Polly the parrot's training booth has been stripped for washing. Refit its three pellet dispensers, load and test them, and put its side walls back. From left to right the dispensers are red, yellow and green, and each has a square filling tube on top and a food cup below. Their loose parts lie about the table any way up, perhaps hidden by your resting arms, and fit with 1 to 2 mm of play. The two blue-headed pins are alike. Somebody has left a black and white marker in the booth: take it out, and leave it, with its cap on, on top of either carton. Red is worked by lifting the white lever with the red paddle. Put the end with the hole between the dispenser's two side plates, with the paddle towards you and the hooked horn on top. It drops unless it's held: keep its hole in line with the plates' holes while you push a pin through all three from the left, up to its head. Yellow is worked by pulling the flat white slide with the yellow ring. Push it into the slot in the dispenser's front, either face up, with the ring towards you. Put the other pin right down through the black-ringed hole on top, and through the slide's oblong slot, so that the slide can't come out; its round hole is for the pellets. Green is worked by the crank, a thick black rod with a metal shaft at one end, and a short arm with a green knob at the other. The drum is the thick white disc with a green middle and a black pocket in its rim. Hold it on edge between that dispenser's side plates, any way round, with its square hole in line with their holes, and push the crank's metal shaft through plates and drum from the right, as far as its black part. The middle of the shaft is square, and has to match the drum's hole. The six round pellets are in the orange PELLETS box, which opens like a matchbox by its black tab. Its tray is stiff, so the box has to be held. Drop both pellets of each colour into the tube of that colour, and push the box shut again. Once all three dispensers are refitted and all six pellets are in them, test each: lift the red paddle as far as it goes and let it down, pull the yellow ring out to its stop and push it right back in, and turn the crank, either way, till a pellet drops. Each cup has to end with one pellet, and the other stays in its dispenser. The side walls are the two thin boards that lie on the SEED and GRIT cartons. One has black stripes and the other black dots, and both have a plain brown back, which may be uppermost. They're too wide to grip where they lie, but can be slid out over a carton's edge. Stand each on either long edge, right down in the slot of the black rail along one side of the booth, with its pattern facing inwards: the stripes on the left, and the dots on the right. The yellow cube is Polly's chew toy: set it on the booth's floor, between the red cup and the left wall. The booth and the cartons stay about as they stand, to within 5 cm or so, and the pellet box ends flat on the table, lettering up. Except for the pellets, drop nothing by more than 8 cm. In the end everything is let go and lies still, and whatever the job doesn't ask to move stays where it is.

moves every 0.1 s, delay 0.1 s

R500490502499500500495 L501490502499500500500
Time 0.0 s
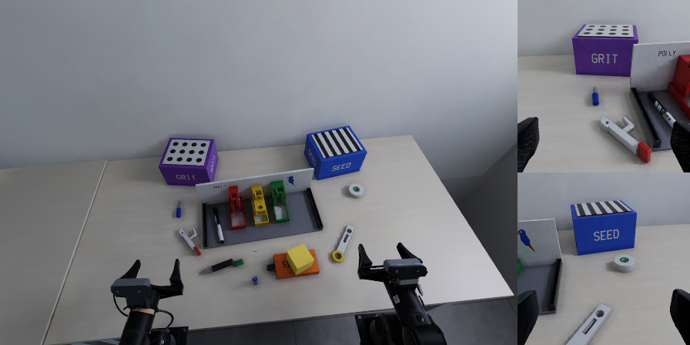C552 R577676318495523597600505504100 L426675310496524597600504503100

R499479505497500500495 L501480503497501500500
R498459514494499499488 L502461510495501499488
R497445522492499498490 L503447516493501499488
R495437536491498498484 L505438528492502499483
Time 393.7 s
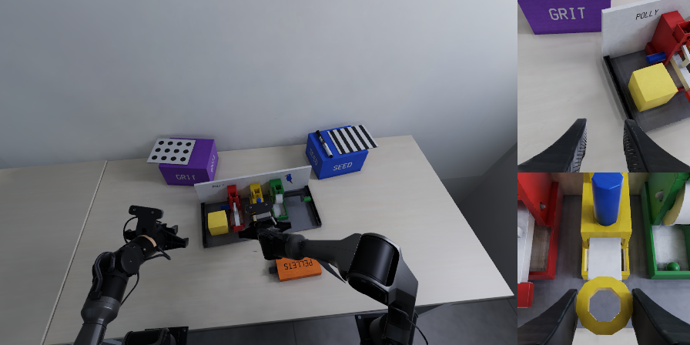C552 R497704350486576563598503518056 L433669333511570570599501484029

hold
R499502500
R500502500
R500503500
R501496494
R502490488
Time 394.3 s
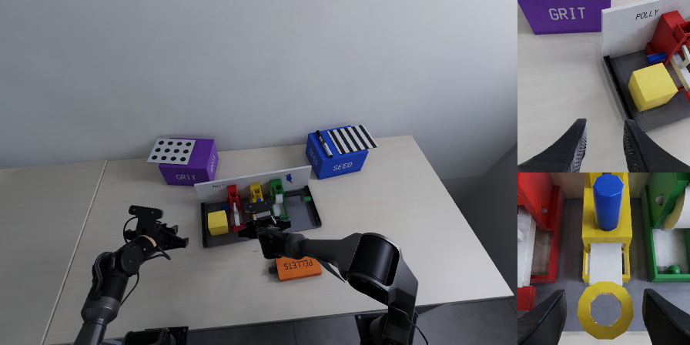C552 R497703351486576563598503518058 L433669333511570570599501484029

R503482481
R504477477
R504481478
R504486482
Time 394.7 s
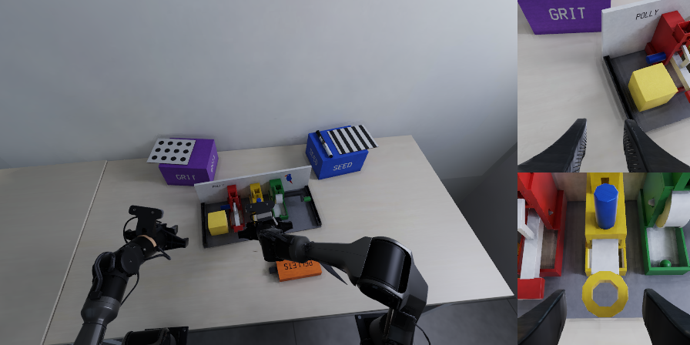C552 R497696346486576563598504517058 L433669333511570570599501484029

R503493488
R503498492
R502501495
R502502495
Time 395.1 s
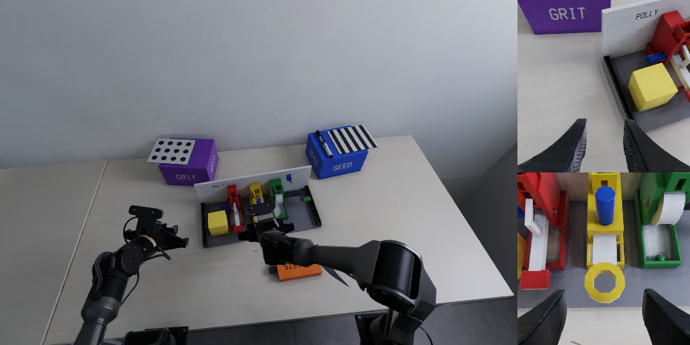C552 R498694344486576563599504517058 L433669333511570570599501484029

R502502495
R502502496
R501501496
R501500496
R501500496
R501500496
R501501496
R501501496
R501501497
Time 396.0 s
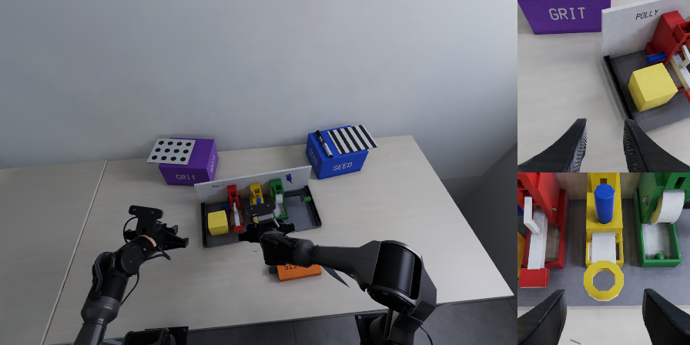C552 R498694343486576563599504517058 L433669333511570570599501484029

R501501497
R501501497
R501501498
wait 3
R509498501499500499500 L510500499503501496500
R517496504498500498500 L521500499506502493500
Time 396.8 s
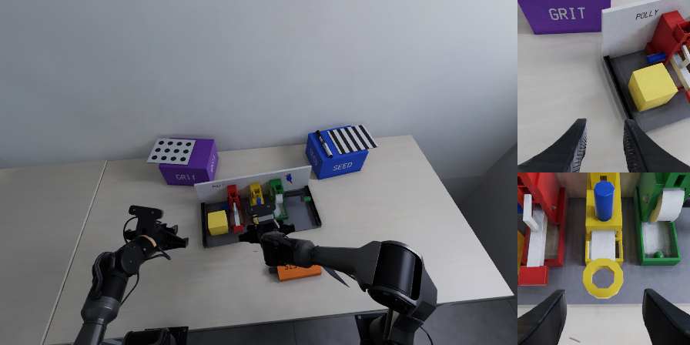C552 R499694343487577563598503517058 L433669334511570571599500484029

R533493508495500498500 L539501500510503485495
R547490512493501497500 L552501501513504479495
R560487511492501498500 L556503513511500477492
R568485508492500498500 L554504523507497479492
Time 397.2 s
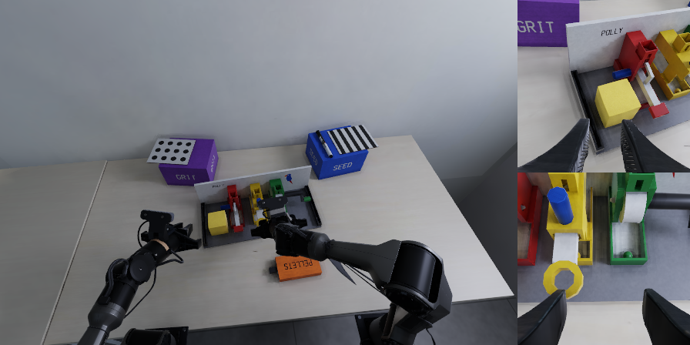C552 R513691346491581558599500516058 L448669335527556578596484478023

R571483502493498501500 L548512526503492483492
R571482498494496502500 L543522523500490487494
R569479492498495505500 L536529516499487491493
R567477488501494506500 L532532510499486495494
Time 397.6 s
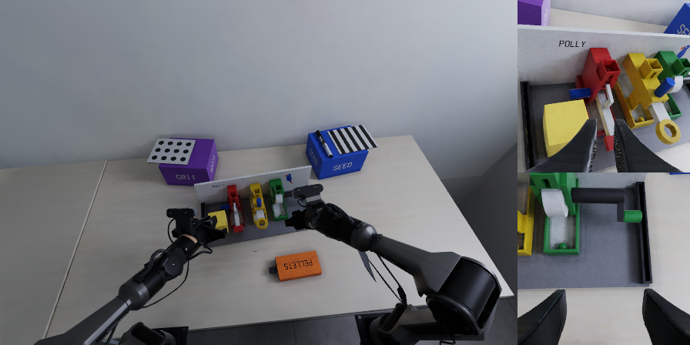C552 R539685346490586551599502517058 L463676344528552581594469488012

R562475484508494506500 L525541499500483505495
R557473483513493505500 L519548492502481512500
R546475485516495503500 L516551490503482518500
R537476488517496500500 L517549492504484520500
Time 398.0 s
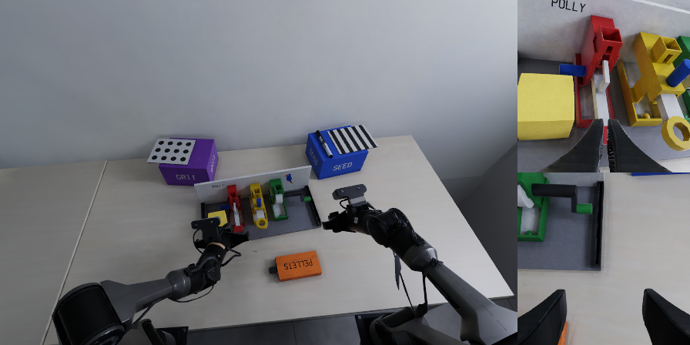C552 R559677340481580557597506523058 L471693342507555583598479506005

R525481493515498499500 L516541493504488518495
R519485497513499498500 L513534493505492516495
R510491501508500499500 L507523494504496512500
R506494503505501500500 L504515496503498508500
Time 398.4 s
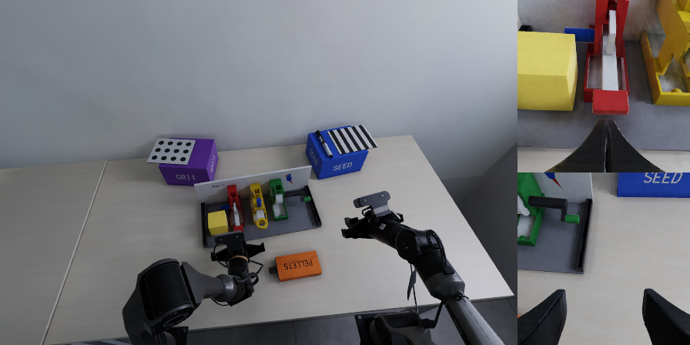C552 R566673337480573565596502527058 L476706340487552585599498517000

R503495504503501501500 L502506498502499504500
R503496505503501501500 L502501499501500502506
R502496505 L501499499
R502497504 L501499499
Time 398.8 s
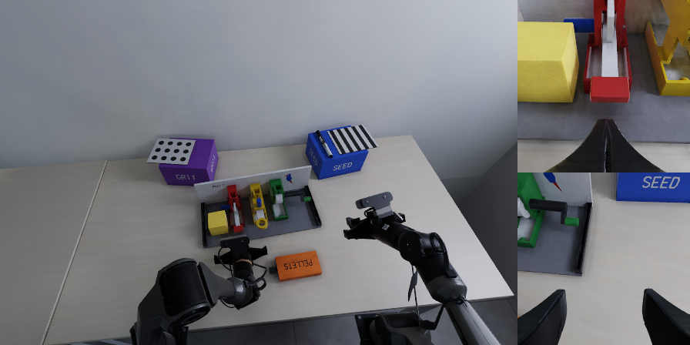C552 R566672337479572566596503528058 L477708340484550585598501518000

R503497504 L501499499
R503497504
R503497504502502500500 L501499499
R502497504502502500500
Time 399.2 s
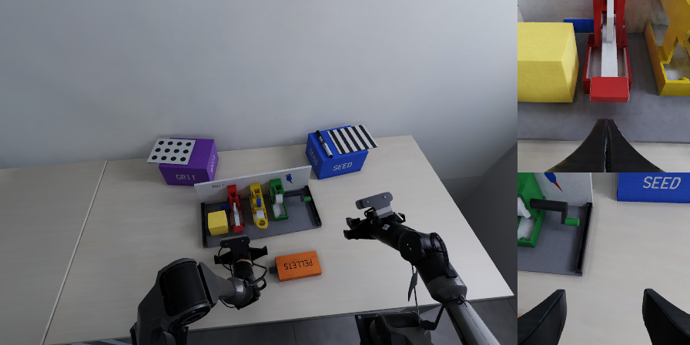C552 R566672337479572566596503528058 L477708340484550585598501518000

R502497504502502501500
R503497504
R502497505
R502497504
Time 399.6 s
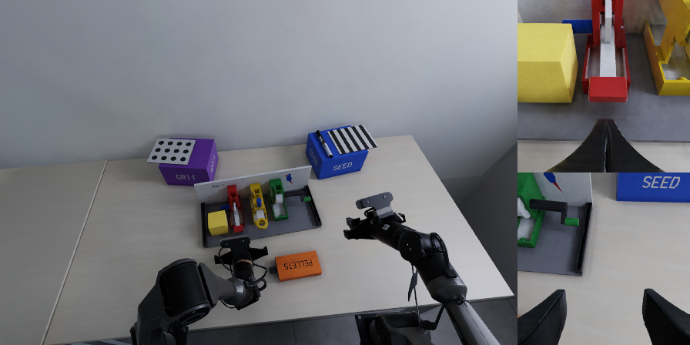C552 R566672337479572566596503528058 L477708340484550585598501517000

R502497504
R502497504 L499508504
R502497504 L499514509
R502497504 L499514509
R502497504 L500511511
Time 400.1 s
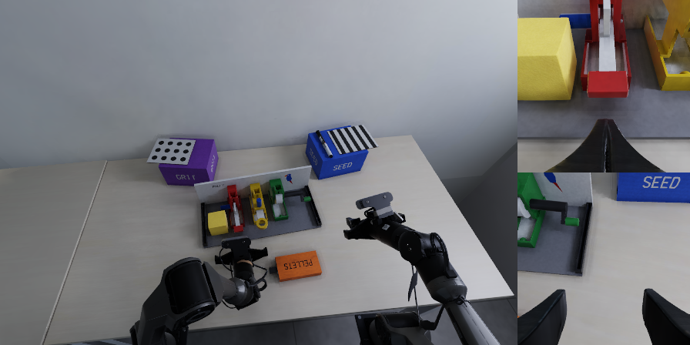C552 R566672337479572566596503527058 L477711341484550585599503516000

R502497504 L501509512
R502498503 L501508511
R501499502 L500505510
L500503510
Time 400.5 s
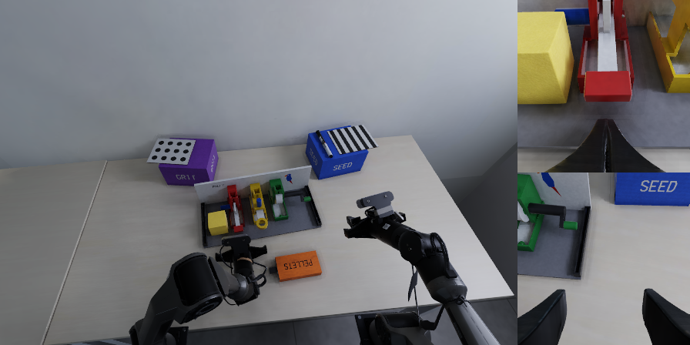C552 R566672338479571567596503527058 L476713344484549586599503516000

L500502509
L501502509
L501503509
L501503509
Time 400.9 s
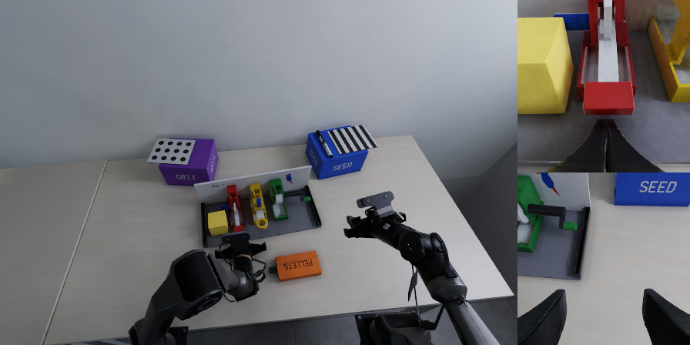C552 R567672338479571568596503527058 L476713347484549586599503517000

L501503506
L501502503
L501503502
L501502502
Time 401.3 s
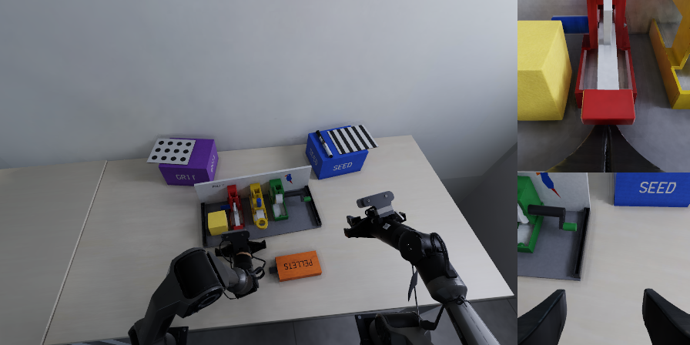C552 R567672338479571568596503526058 L476713348484549586599502517000

L501502502
L501502501
L501502501
L501502501
L501502501
L501502501
L501502501
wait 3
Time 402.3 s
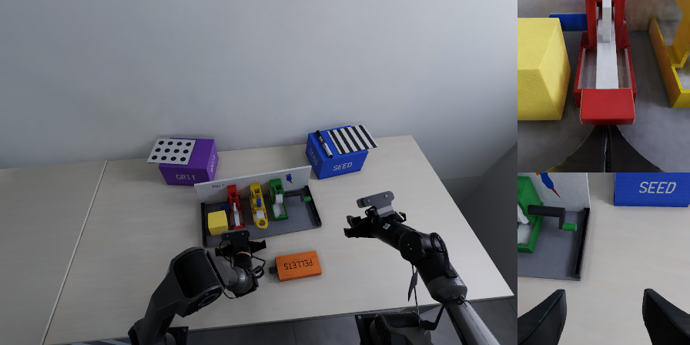C552 R567672338479571568596503526058 L476714348485550585599502517000

L500494502
L500489503501500499500
L500484504
L500480504
L499479505
L498479506
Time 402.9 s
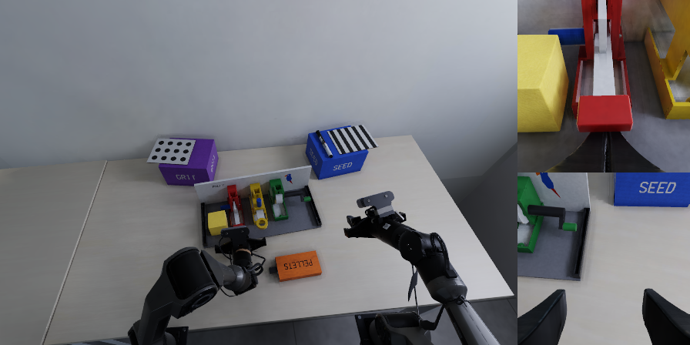C552 R567672338479571568596503526058 L476709350486549586599501515000

L498480507
L498480507
L498481506
L498481506
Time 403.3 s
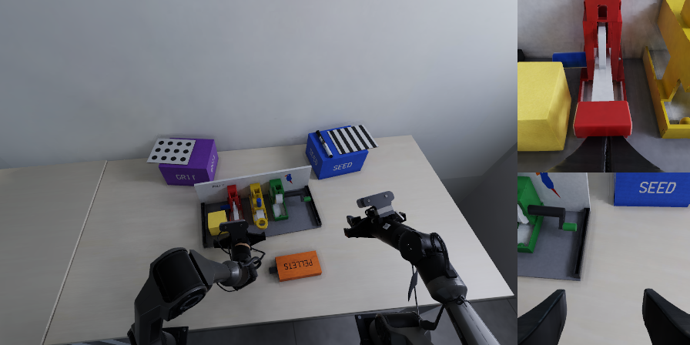C552 R567672338479571568596503526058 L476704352486549586599501516000

L498484506
L499486506
L499490504
L499493502
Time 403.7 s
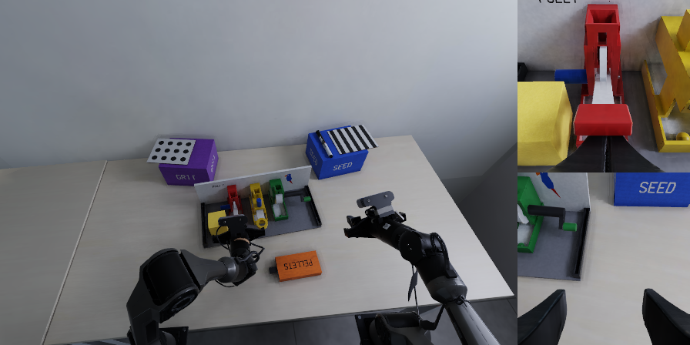C552 R567672338479571568596503526058 L476701353486550585599502516000

L499493502
L499494502
L499493502
L499493502
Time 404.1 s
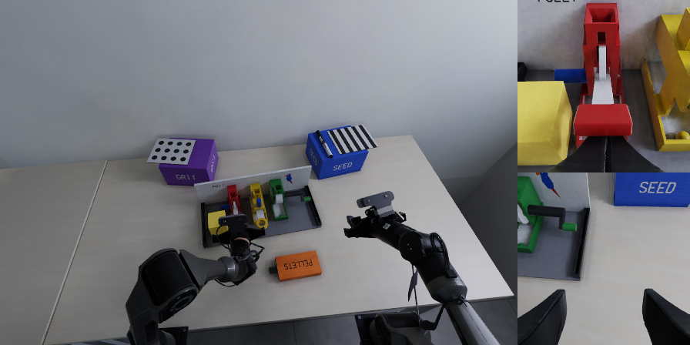C552 R567672338479571568596503526058 L476701353486550585599502515000

L499493502
L499493502
L499493502
L499493502
L499494501
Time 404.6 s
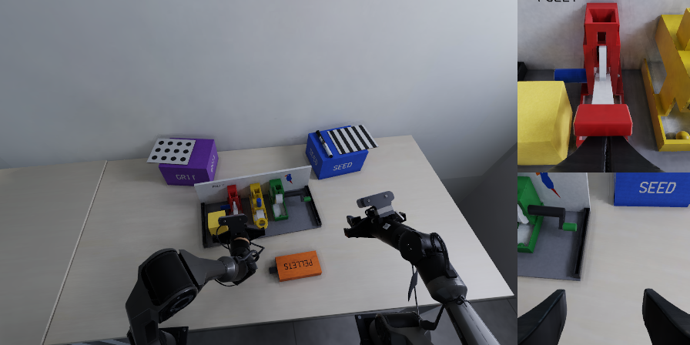C552 R567672338479571568596503526058 L476701353486551585599501516000

L499494502
L499495502
L499495502
L499495502
L499495502
L499495502
L499495502
L499495502
L499495502
L499495502
L499495502
L500501499
L500506496
L500511494
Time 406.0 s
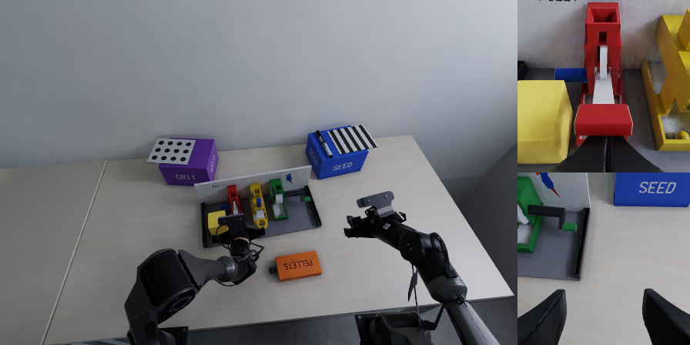C552 R567672338479571568596503526058 L476700353486551585599500517000

L500516492
L499521491
L499526488499501503500
L499530487497501503500
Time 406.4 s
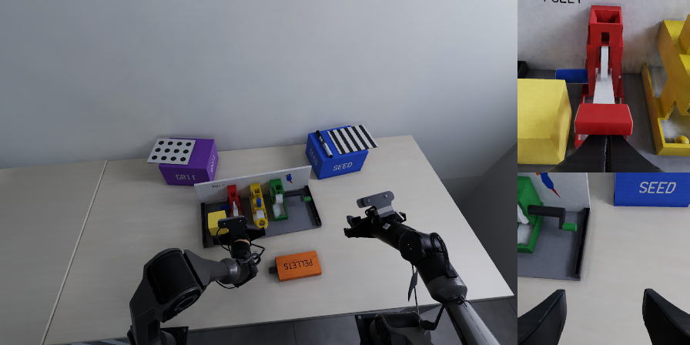C552 R567672338479571568596503526058 L476702353485547587598498518000

L500532486496501503500
L499531488496501502500
L499529488496502502500
L499527488497502502500
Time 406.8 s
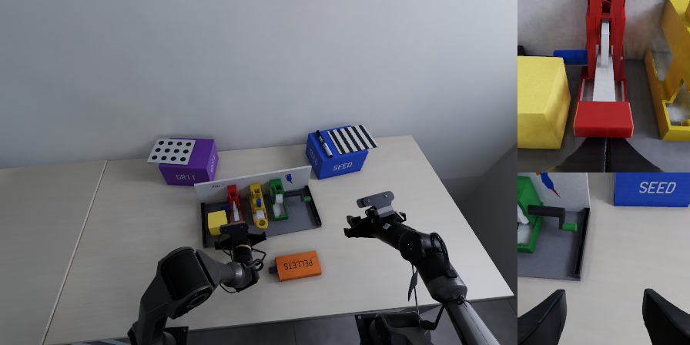C552 R567672338479571568596503526058 L476707351484547587598498519000

L499525487497502503500
L499520479496501503500
L500515471496501503500
L499501468496501503500
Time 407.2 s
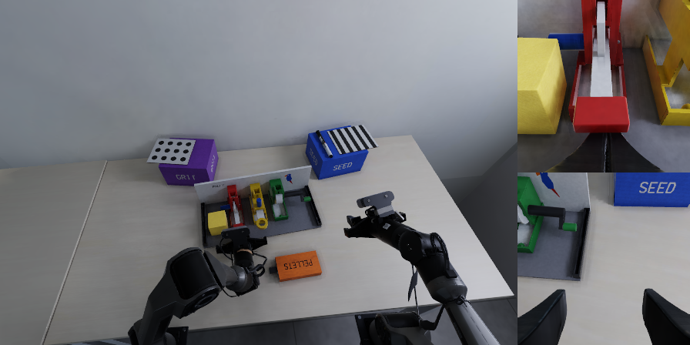C552 R567672338479571568596503526058 L478710348486547587599499517000

L496488469496500502500
L481477479493504502500
L467475487490508504500
L456479494487512504500
